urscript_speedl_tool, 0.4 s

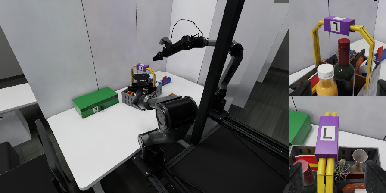R 80 311 956, -74 54 41, 50 3 87, 56. L -12 381 718, 0 13 99, 100 0 0, 59. Camera 662, 0 54 84, 100 0 0

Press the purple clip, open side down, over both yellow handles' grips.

speedl(in_tool([-0.050, 0.031, -0.100, 0.15, 0.17, -0.06]), a=5) # right
rq_move(111) # right
speedl(in_tool([0.000, 0.000, 0.000, 0.00, 0.00, 0.00]), a=5) # left
rq_move(101) # left
